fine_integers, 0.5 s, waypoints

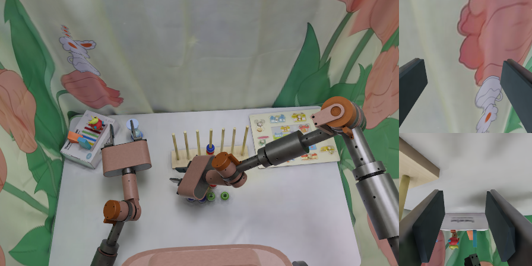R 422 83 65, 34 63 -70, -89 46 -1, 33. L 557 253 175, 98 18 0, -18 98 0, 59. Camera -8 -2 1171, 47 0 -88, -4 -100 -2
42241,8311,6461,-12508,20556,5158,3349,55706,25285,17521,-1393,15660,1427,5945

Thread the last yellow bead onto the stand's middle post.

39871,-1159,5572,-18765,18641,5963,3345,55683,25063,17321,-1396,15690,1448,5976
